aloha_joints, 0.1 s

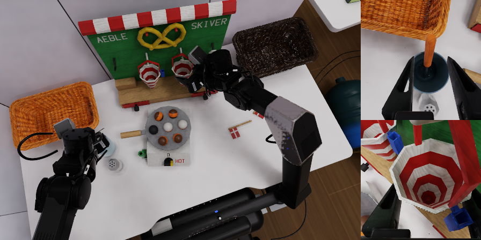R joints 19 121 -95 6 18 -2, 501 -104 143, 69 55 -48, 55 -82 -15, 58. L joints -20 96 -84 35 21 -25, 374 251 174, 68 12 -72, 18 -98 1, 37. Camera 158 28 845, 26 -9 -96, -33 -95 0
[-0.342, 1.672, -1.460, 0.618, 0.374, -0.434, 0.40, 0.339, 2.116, -1.656, 0.099, 0.306, -0.043, 0.63]

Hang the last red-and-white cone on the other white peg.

[-0.346, 1.669, -1.462, 0.617, 0.376, -0.438, 0.39, 0.339, 2.117, -1.656, 0.099, 0.306, -0.043, 0.18]
